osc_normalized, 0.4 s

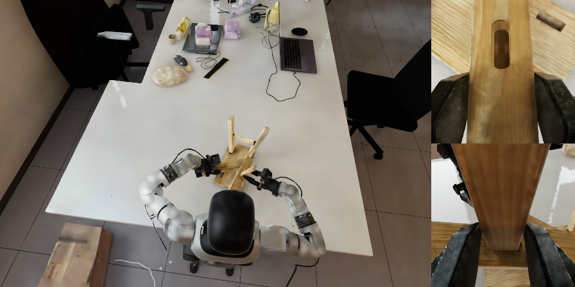R 262 -72 169, 42 89 -16, 90 -43 -3, 26. L 313 42 86, 24 -67 -70, -94 -35 0, 35. Camera -146 40 1057, 52 3 -86, 9 -100 3

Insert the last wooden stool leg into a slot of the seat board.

[0.001, 0.001, 0.000, 0.000, 0.000, 0.000, 1.00, 0.026, -0.078, -0.130, -0.001, 0.000, -0.178, 1.00]
